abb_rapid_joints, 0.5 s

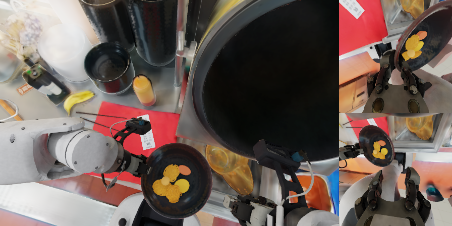R joints -70 64 118 -120 90 36 70, 243 -139 444, 9 21 -97, -1 -98 -21, 62. L joints -50 -30 32 -134 -74 42 -37, 259 85 288, -1 -47 -88, -7 -88 47, 6. Camera 256 17 872, 30 9 -95, 27 -96 0
T_ROB_R: MoveAbsJ [-70.0,63.7,118.5,-119.6,90.4,35.9,69.6], vmax, fine, tool0;
T_ROB_R: g_MoveTo 61.9;
T_ROB_L: MoveAbsJ [-50.2,-30.0,31.9,-134.0,-73.7,41.5,-36.6], vmax, fine, tool0;
T_ROB_L: g_MoveTo 5.7;

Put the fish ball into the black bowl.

T_ROB_R: MoveAbsJ [-69.9,63.7,118.5,-119.7,90.5,35.9,69.6], vmax, fine, tool0;
T_ROB_L: MoveAbsJ [-35.7,-33.9,43.8,-114.6,-41.3,8.7,-53.7], vmax, fine, tool0;
T_ROB_L: g_MoveTo 0.0;
